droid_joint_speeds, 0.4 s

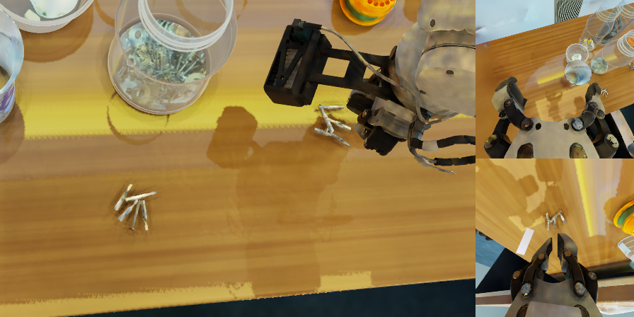R joints -150 95 104 -97 33 -5 20, 355 -135 40, 0 0 -100, 92 -38 0, 9. L joints 109 -80 -121 -134 51 -29 -61, 358 335 218, 79 -24 -57, -27 -96 2, 120. Camera 138 193 847, 21 -23 -95, -5 -97 22

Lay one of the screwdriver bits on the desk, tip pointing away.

[-0.12, 0.05, 0.01, 0.15, 0.02, 0.00, 0.03, 0.93, 0.00, 0.00, 0.00, 0.00, 0.00, 0.00, 0.00, 0.00]
